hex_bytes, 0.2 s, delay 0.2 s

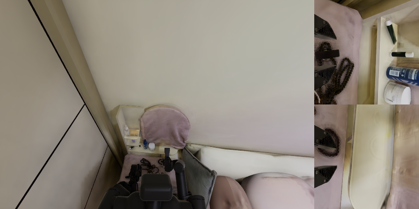R 135 1268 477, 1 87 49, 100 -1 0, 34. L -141 1250 395, 1 65 76, 100 0 -1, 52. Camera 1339, 3 72 69, 100 -4 0

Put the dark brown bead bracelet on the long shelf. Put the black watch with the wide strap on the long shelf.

7D08028657EB7F6803C2D7C881D81380D8077F99D6
